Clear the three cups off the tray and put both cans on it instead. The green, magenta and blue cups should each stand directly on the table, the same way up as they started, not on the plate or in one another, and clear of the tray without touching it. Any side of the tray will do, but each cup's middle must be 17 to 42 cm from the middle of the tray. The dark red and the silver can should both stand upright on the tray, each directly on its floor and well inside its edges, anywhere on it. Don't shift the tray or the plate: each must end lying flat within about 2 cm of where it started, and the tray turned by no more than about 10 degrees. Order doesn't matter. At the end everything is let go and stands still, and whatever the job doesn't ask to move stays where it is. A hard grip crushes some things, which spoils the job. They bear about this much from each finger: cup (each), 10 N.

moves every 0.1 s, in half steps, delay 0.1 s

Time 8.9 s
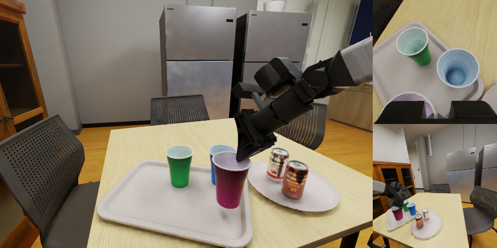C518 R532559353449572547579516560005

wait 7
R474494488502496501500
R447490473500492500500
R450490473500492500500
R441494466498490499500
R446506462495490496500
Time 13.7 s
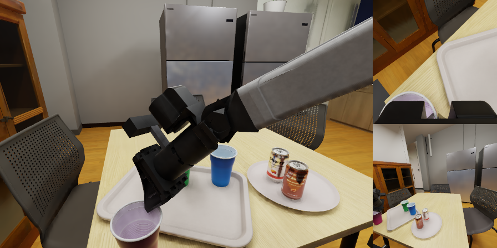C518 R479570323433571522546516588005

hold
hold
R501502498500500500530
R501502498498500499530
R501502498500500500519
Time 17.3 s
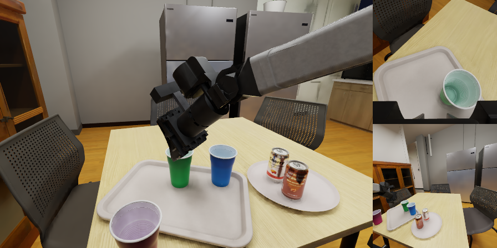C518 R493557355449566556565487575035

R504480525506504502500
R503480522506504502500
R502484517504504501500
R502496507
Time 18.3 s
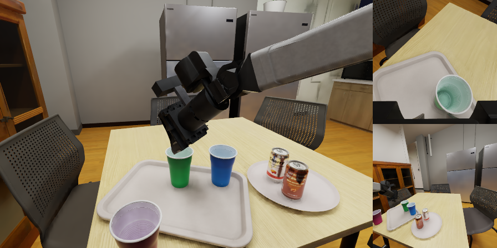C518 R493554359450563559567485573035

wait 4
R486504525
R470506550
R469506549
R479528542
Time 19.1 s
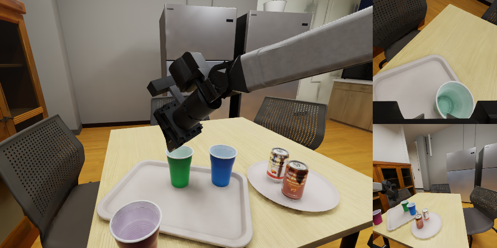C518 R489554363449562560567485573035

R489544529
R483548527
R485540516
R491534508
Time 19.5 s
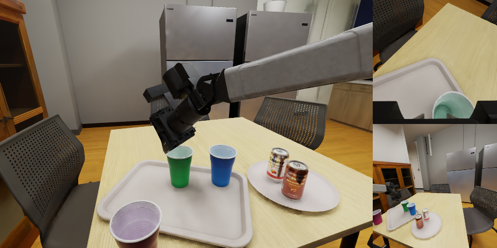C518 R486560369451563560568484572035

R494524508
R493516510
R490516510
R489514512502498507500
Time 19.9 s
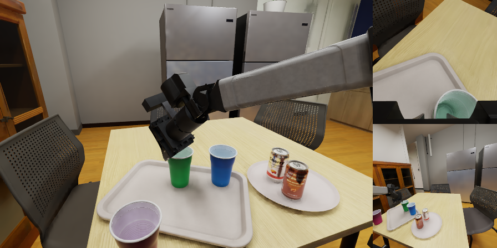C518 R486565369452565559567484572035

R488512513502498507500
R488512513502498507500
R490514513502498507500
R490512513502498507500
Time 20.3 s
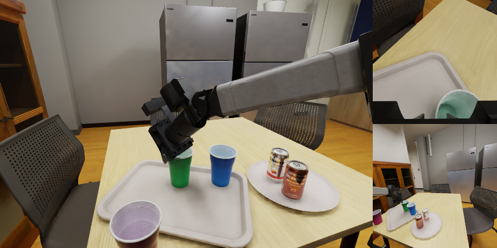C518 R485568370452565559567484572035

R492504511502498507500
R493502510502498507500
R492502507
R494502505
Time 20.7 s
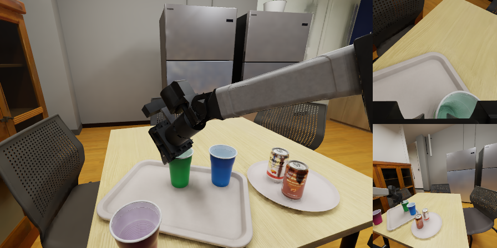C518 R485569371452564559567484572035

R496504505
R498506503
R500508503
R501508498
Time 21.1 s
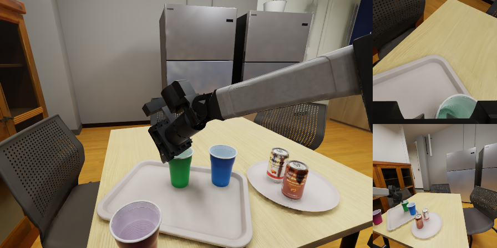C518 R484568371450563560567485572035

R501506498
R500506497
hold
hold
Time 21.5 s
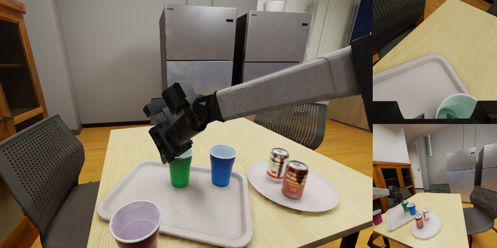C518 R484569371450563559567485573035

hold
R500500500501500498472
R500498500501500498472
R498498499501500498485
hold
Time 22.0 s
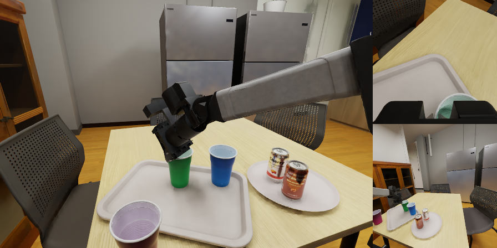C518 R484569371450563559567485573007

hold
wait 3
R502456501
R502414501
R502418501
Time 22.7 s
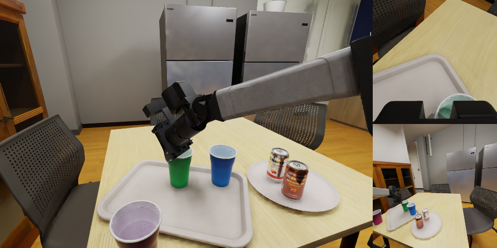C518 R484568372450564559567485573007

R503438500502502501508
R510480493
R516498489495502494500
R512494491
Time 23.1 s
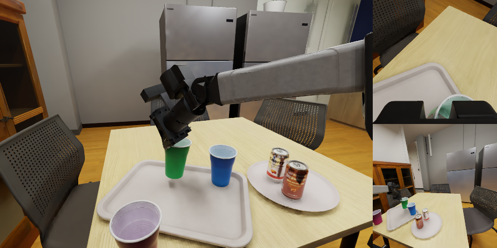C518 R483560373449562560567485573006

R508490496
R504486498
R503484500
R500482500
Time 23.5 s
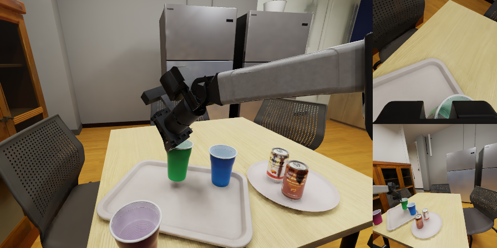C518 R484561372451564559567484573006

R500482500
R499482502
R497482500
R497482500
R497482500
R500484500
R500484500
R499490502
R498500499
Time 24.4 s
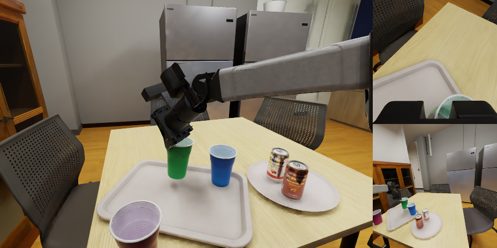C518 R485559372451563560567484572006

R500510500
R500512500
R500512500
R500510500
R500512500
R500510500
R500510500
R517508520498496499500
R535506543498494499500
R549504561498490499500
R563502577498488499500
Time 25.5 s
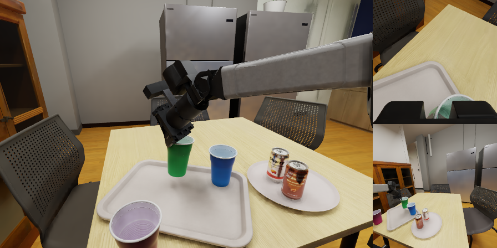C518 R486558374449563559567485573006

R562500578501486498500
R556506569500482497500
R549520554498476496500
R548534543495474494500
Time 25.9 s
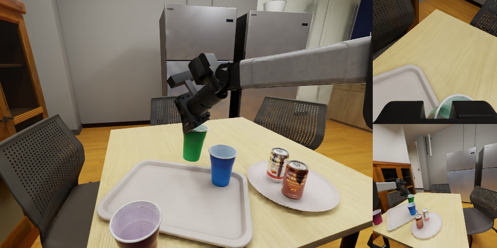C518 R499553389447560560567485573006

R555540533493474492500
R561536533492474494500
R565530533494474495500
R571526528495474496500
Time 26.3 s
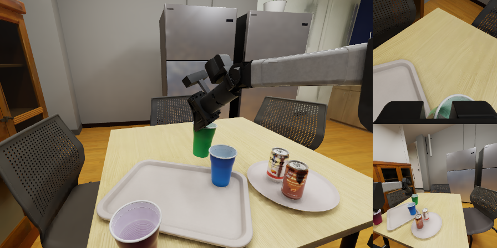C518 R508553395443561555560485579006

R576526522495474496500
R572528511495474496500
R573524502497476498500
R574510498498476499500
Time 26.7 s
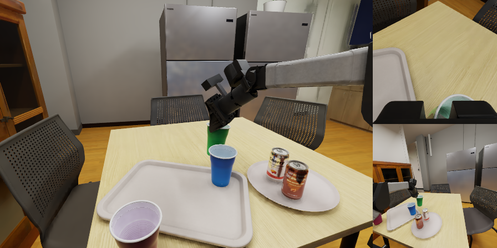C518 R522558401440564549554487583006

R569490501503476502500
R556482509511478506500
R544488508511482506500
R529498504511482506500
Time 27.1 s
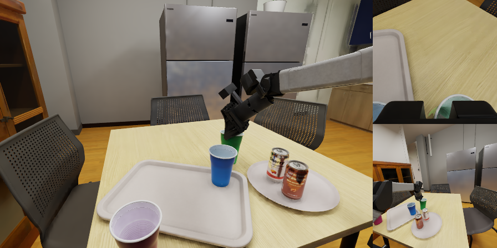C518 R535565401438567542548490587006

R517500508511484506500
R505490506511486506500
R497488508512490504500
R495494506510492503500
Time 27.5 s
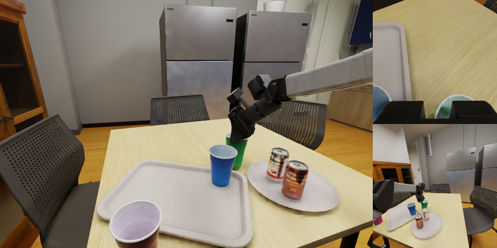C518 R539568401436566540544490589006

R498498506508494503500
R499504504506494502500
R500508503505496504500
R502514501
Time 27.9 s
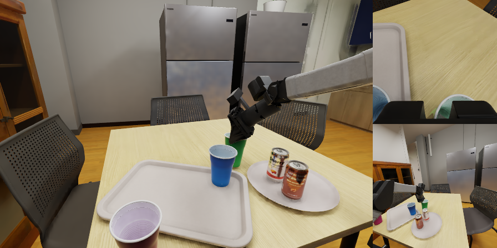C518 R538568402435564541543487589006

R506518499
R506518499
R507516498
R508516496
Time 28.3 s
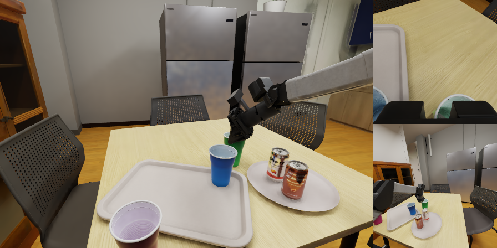C518 R538569402433562542543486589006

R509516494
R509516494
R509516494
R509516494
R508514493
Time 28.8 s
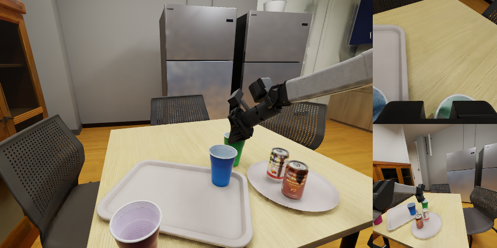C518 R538569402433561542542485589006

R506514495495500496500
R506514495495500496500
R506514495495502496500
R506514495495502496500
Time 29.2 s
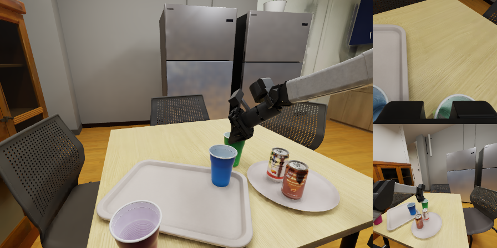C518 R538569402432561541541485590006

R506514495495502496500
R506512495495502496500
R506512495495502496500
R504512495
R505512496
R505510496
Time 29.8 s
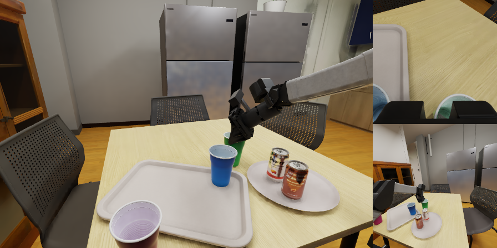C518 R538569402432561541541485590006

R504510498497502498529
R504510498497502498529
R499504502500500500518
R490494510505498504500
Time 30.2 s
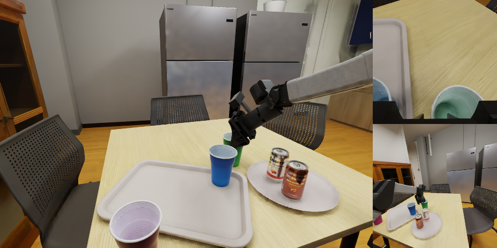C518 R540572400435565539542488590037

R486490512506498505500
R486490512506498505500
R486486512508498503500
R486482512509498504500
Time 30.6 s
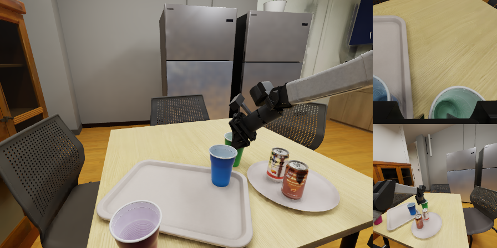C518 R541573400435566539543489590035

R499448504509498504500
R510420493506498505500
R517404470497514508500
R519386447490528510500
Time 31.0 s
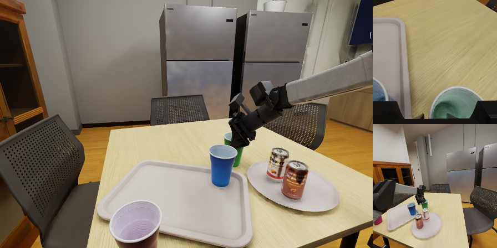C518 R540572401435565540543488590035

R519390434485540514500
R515406434485546514500
R509438437482550514500
R502464434478552513500
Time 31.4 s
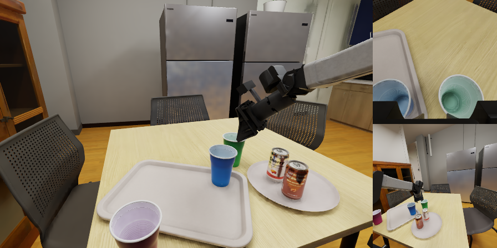C518 R544560392439565545558498581035

R496476432478552513500
R497474438482548511500
R500464453489540512500
R501456466496534509500
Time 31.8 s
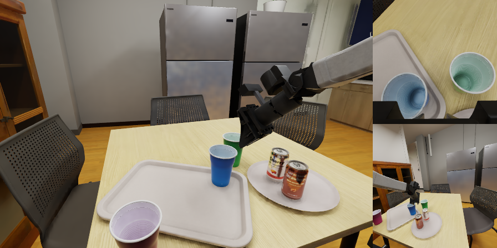C518 R544562380447570548574511566035

R503456472500528510500
R502460474500522507500
R500464473501518506500
R498466476501514506500
